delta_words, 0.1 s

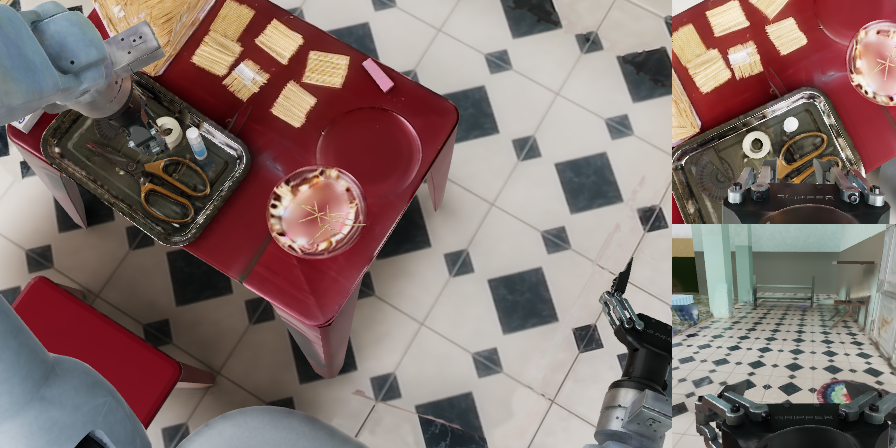R 432 1052 235, 40 24 88, 91 -2 -41, 103. L -243 1079 432, 15 99 7, 47 -1 -88, 40. Camera 1210, 0 96 27, 100 0 0

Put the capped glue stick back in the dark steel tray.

L left 5 up 8 near 3 tipaway 0 close 1
